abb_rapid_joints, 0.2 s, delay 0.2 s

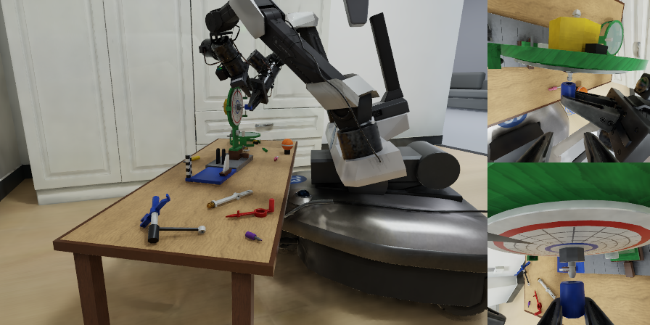R joints 39 96 -42 -20 11 48, 293 -60 516, 30 66 -69, -7 -70 -71, 20. L joints -42 126 -127 69 -30 -37, 289 -16 570, -34 -58 -74, 4 -80 60, 30. Camera 76 1048 600, 21 -95 -25, -98 -21 0
T_ROB_R: MoveAbsJ [38.7,95.9,-41.5,-20.0,10.6,47.8], vmax, fine, tool0;
T_ROB_R: g_MoveTo 19.7;
T_ROB_L: MoveAbsJ [-42.4,126.5,-127.0,69.1,-29.6,-36.8], vmax, fine, tool0;
T_ROB_L: g_MoveTo 29.6;

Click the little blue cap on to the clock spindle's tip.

T_ROB_R: MoveAbsJ [37.2,96.7,-43.2,-18.7,11.6,47.0], vmax, fine, tool0;
T_ROB_R: g_MoveTo 0.0;
T_ROB_L: g_MoveTo 29.9;
